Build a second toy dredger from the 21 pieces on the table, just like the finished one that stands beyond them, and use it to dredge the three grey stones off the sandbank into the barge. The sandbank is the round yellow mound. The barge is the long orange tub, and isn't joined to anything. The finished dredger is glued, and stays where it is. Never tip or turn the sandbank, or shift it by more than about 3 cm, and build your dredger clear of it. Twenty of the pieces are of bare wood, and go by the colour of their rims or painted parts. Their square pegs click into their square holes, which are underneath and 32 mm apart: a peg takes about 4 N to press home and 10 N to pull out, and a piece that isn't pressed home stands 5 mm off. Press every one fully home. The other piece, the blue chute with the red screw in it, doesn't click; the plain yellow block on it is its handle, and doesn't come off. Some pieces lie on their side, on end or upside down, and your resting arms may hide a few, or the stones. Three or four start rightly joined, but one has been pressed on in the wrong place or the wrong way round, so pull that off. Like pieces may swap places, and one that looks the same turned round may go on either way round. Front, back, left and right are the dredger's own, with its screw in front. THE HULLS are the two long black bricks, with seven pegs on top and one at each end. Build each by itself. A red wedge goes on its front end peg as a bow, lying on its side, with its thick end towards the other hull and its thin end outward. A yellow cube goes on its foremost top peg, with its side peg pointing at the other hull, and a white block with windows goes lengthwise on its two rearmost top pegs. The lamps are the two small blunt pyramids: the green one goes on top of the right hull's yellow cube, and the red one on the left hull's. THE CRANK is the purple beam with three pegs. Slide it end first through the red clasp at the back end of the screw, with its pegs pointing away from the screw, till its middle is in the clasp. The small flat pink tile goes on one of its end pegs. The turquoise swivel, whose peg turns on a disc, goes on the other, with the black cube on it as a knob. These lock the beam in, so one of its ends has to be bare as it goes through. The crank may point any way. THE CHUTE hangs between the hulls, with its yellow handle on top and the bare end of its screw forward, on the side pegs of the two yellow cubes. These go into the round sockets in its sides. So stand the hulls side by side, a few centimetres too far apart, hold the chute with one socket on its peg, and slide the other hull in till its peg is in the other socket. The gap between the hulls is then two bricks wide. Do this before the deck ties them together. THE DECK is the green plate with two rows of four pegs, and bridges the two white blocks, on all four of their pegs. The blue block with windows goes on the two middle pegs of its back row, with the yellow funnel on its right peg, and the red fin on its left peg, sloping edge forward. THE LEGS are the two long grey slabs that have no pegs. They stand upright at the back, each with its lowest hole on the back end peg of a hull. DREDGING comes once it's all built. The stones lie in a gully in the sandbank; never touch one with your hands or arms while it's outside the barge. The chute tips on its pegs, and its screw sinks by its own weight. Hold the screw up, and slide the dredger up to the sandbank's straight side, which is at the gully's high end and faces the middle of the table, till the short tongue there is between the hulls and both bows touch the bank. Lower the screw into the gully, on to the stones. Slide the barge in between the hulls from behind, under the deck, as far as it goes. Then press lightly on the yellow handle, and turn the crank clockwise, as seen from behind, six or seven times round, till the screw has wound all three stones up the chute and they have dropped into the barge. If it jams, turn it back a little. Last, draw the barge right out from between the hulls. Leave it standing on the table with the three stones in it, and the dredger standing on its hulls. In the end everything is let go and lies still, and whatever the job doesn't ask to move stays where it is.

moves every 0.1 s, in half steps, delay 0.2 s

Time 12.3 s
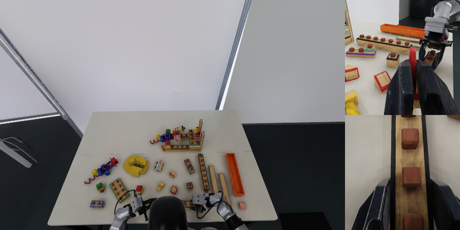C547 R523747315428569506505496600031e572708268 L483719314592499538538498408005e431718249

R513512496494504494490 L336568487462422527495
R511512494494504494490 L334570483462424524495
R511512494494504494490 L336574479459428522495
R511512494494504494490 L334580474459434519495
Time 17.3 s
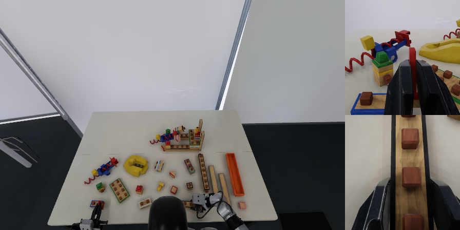C547 R523747315428569506505496600031e572708268 L406729313504489599600500496005e441721242

R513512496494504494490 L477512511
R513512496494502494490 L487518504
R511512494494502494490 L494520500497498500495
R511512494494504494490 L497520497
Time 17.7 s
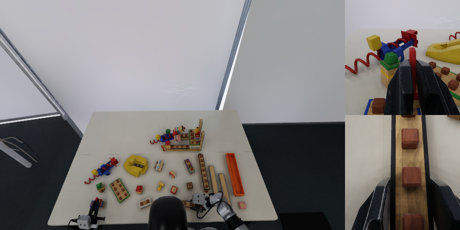C547 R523747315428569506505496600031e572708268 L401730316504490599600499496005e437722247

R513512496494504494490 L501514496
R513512496494504494490 L501512493494500500495
R511512494494504494490 L497508497
R511512494494504494490 L494508500
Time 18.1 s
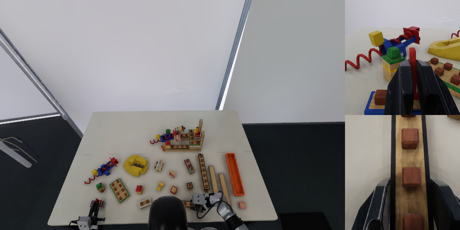C547 R523747315428569506505496600031e572708268 L401732315503490599600499497005e438722248

R511512494494504494490 L493508507
R513512496494502494490 L493508510
R513512496494502494490 L499508510
R513512493494504494490 L506508508
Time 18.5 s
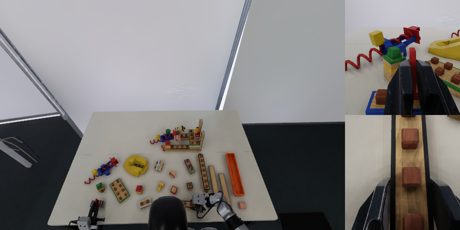C547 R523747315428569506505496600031e572708268 L400732315503490599600499497005e437722248

R513512496494504494490 L509508506
R513512496494504494490 L514508503
R513512496494504494490 L511508497
R511512494494504494490 L508508494
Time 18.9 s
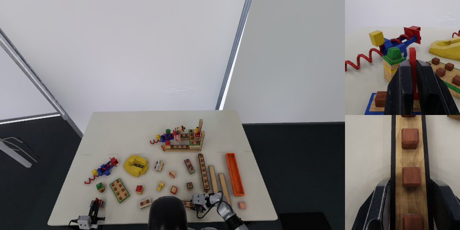C547 R523747315428569506505496600031e572708268 L401732316502490600600499498005e437722248

R511512494494502494490 L501508493
R513512496494502494490 L497508494
R513512496494504494490 L496512499
R511512494494504494490 L493516504
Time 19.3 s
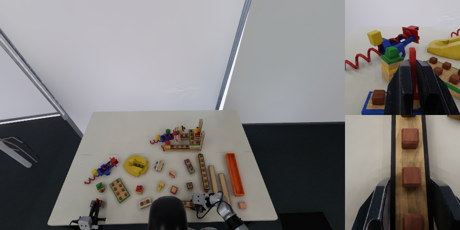C547 R523747315428569506505496600031e572708268 L402732315503490600600500497005e438722248

R511512494494504494490 L499536501491500494495
R513512496494504494490 L503556494484500490495
R513512496494504494490 L506568489476500482495
R513512493494504494490 L510580487467500473495
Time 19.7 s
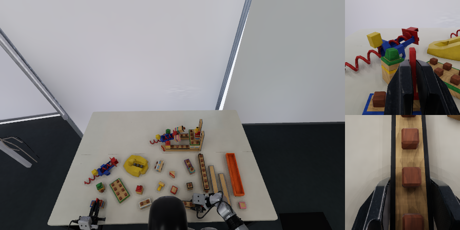C547 R523747315428569506505496600031e572708268 L401732316504488599600502496005e438723249

R511512494494504494490 L510578487469500480495
R513512496494502494490 L514574486470500493495
R513512496494502494490 L513574484479500487495
R513512496494504494490 L511572480487500479495
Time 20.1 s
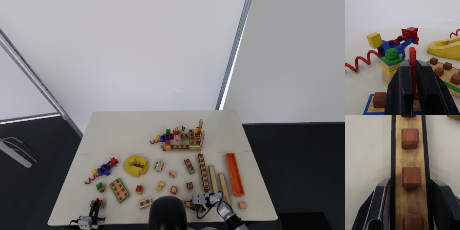C547 R523747315428569506505496600031e572708268 L402732316504489599600503496005e437723250

R513512496494504494490 L503548489490500479495
R511512494494504494490 L499502499494502494495
R511512494494504494490 L501504501490502496495
R513512496494504494490 L503510500491500497495
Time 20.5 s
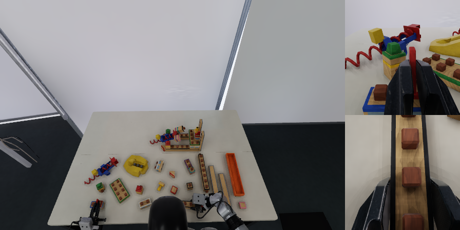C547 R523747315428569506505496600031e572708268 L401735316503488599600501497005e438724252

R513512496494502494490 L504510501494500497495
R513512496494502494490 L503512500494502497495
R511512494494504494490 L503512500494502497495
R513512496494504494490 L503512500494502497495
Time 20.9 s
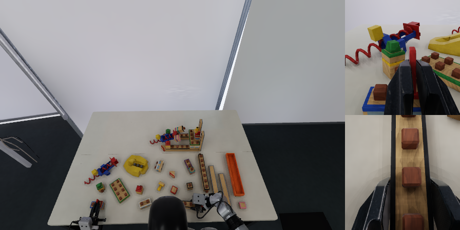C547 R523747315428569506505496600031e572708268 L401735315503491600600500497005e438723250

R513512496494504494490 L501510501
R511512494494504494490 L501510501
R511512494494504494490 L503510500
R513512496494504494490 L503508500
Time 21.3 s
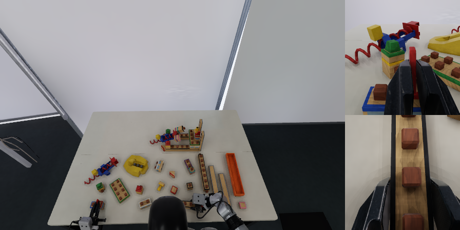C547 R523747315428569506505496600031e572708268 L401735315503491600600500497005e438723250

R513512496494502494490 L503508500
R511512494494504494490 L501508501
R511512494494504494490 L500508500
R511512494494504494490 L501508499
R513512496494502494490 L503508500
R513512496494502494490 L503508500
R511512494494504494490 L503508500
R513512496494504494490 L501508499
R511512494494504494490 L499498501501500499495
R511512494494504494490 L499490504504500501495
R511512494494504494490 L499492504504500501518
R513512496494502494490 L499492501504498501518
R513512496494502494490 L499490501506498503513
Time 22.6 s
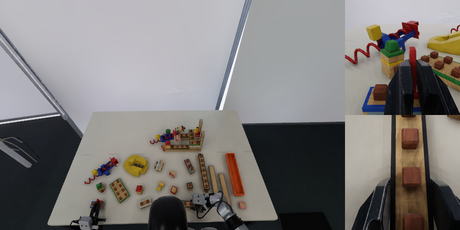C547 R523747315428569506505496600031e572708268 L401735316504492600600499496007e437723250

R513512493494504494490 L497484503507500504500
R513512496494504494490 L497484503507500504500
R513512496494504494490 L497486500506498506500
R513512496494502494490 L494486500504498504500
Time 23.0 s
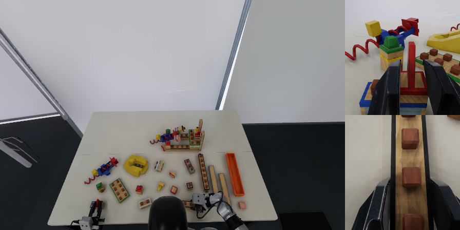C547 R523747315428569506505496600031e572708268 L401736316504493600600498496022e438723250

R511512494494504494490 L496488487506500503500
R511512494494504494490 L497494477
R511512494494504494490 L496496470
R513512496494502494490 L497500477
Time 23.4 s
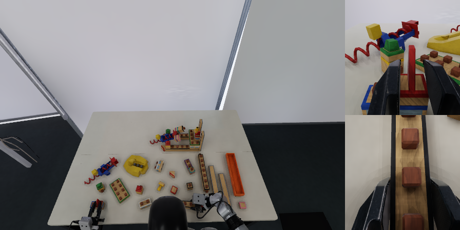C547 R523747315428569506505496600031e572708268 L401735315504491600600500496022e438723250

R513512496494502494490 L498500482
R514512494494504494490 L498500482
R513512496494504494490 L497500480
R511512494494504494490 L497500480
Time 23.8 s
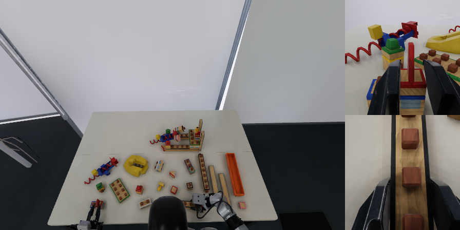C547 R523747315428569506505496600031e572708268 L401735311504490599600500496022e438723249

R513512496494504494490 L497502480
R511512494494504494490 L498502482
R513512496494504494490 L498502487
R513512496494504494490 L497500492
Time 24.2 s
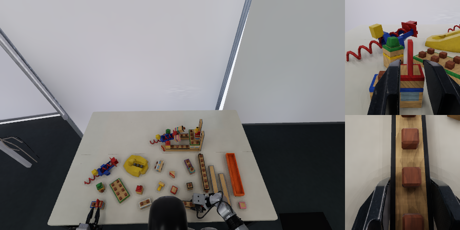C547 R523747315428569506505496600031e572708268 L401735309504490599600500496022e438723248

R511512494494504494490 L497500494
R511512494494504494490 L499500496
R513512496494504494490 L499500496
R513512496494502494490 L499500496
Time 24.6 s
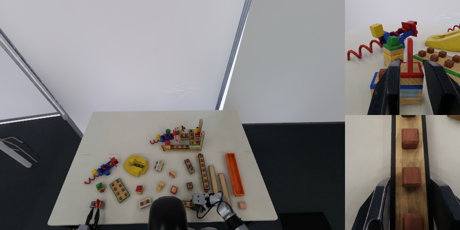C547 R523747315428569506505496600031e572708268 L401735308504490599600500496022e438722248

R511512494494502494490
R511512494494504494490
R513512496494504494490
R513512496494504494490
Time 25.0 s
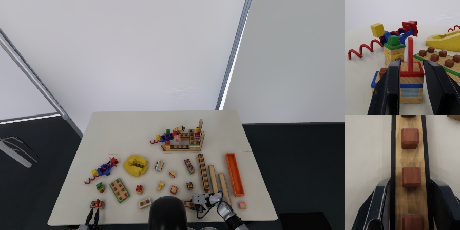C547 R523747315428569506505496600031e572708268 L401735307504490599600500496022e438722247

R511512494494504494490
R511512494494504494490
R513512496494504494490
R514500491494496494490
R514486489494490494490
R515492484494482494490
R511496486497476497490
R506508491501482501490
R504518499503492500490
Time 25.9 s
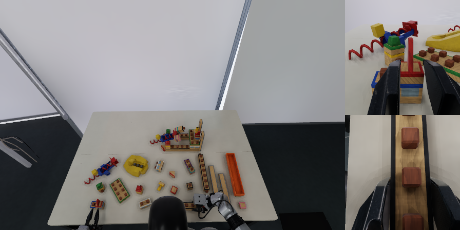C547 R525747313430572501502500600031e572706269 L401735307504490599600500496022e439722247

R503514500
R503512497
R504512499499502496518
R504512499499502496518
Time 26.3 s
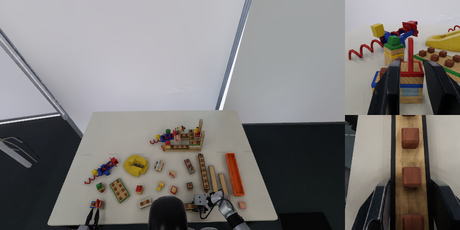C547 R525747313429570496493499600031e572707270 L401735307504490599600500496022e439722247

R504504499499500499512
R503504497
R503504497
R503504497
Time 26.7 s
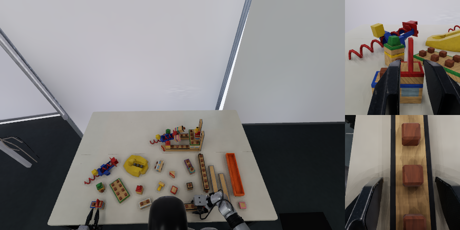C547 R525748312429571496494499600048e572707270 L401735307504490599600500496022e439722247

R503504497
R503504497 L523496497490516507533
R503504497 L547492495480534511533
R503504497 L591490499468556519520
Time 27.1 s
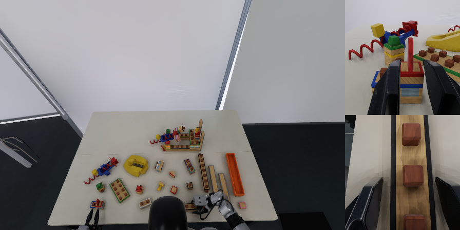C547 R525748312429571496494499600048e572707270 L401735307504490599600500496029e438722246

R503504497 L622490508465570521500
R503504497 L643502520463578523500
R503504497 L647514530465580524500
R503504497 L646528531465578524500
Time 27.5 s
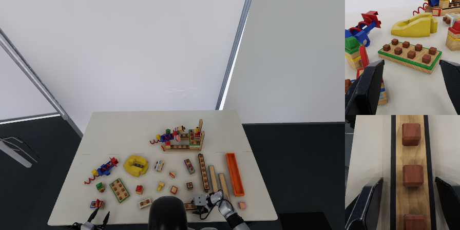C547 R525748312429571496494499600048e572707270 L416733306536509593593508463055e436716240

R503504497 L640536526463576523500
R503504497 L626538520465570521500
R501504499 L613538513465562521500
R503504497 L589538509472548517500
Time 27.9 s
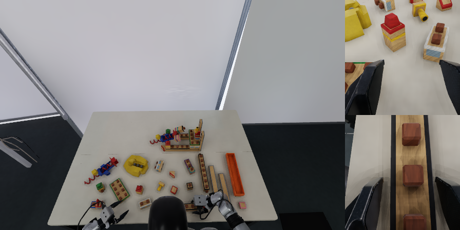C547 R525748312429571496494499600048e572707270 L442736312571534562563508423055e430712242

R503504497 L572536506477536514500
R516490498 L540526503486518509500
R528478500 L517516500492508506500
R537468503 L501508501
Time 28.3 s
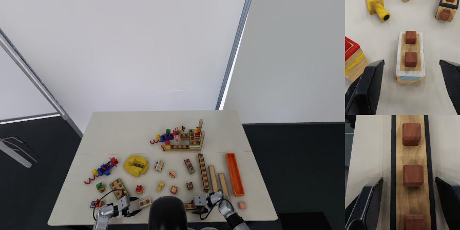C547 R525748312430571496493499600048e572707270 L458741314582547533538499407055e425712252

R533454510 L497502506
R521466510 L496502504
R510478510 L496502504
R501488507 L496502504
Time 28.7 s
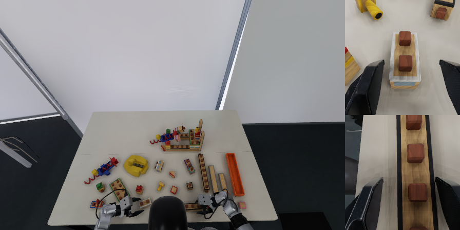C547 R531745312431572495494501600048e574704268 L459743314582548530536497407055e425712253

R501490507 L497500503
R501490507
R500490506
R500494506
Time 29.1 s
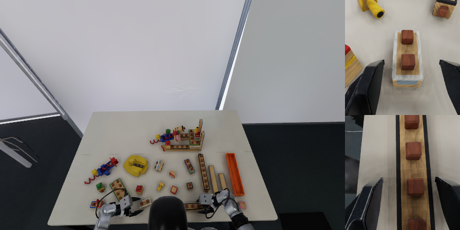C547 R531744312430572496495501600048e574703268 L459743314582549530536498407055e424712254

R500496503
hold
hold
hold
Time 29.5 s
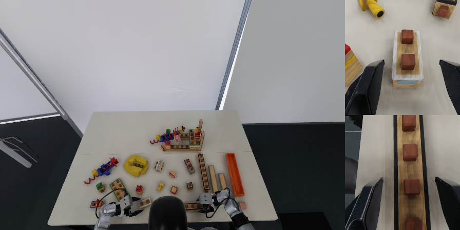C547 R531743313430571496494500600048e574703268 L459743314582549530536498407055e424712254

hold
L513510510503500500500
L528522520506500503500
L538528521
L537532514
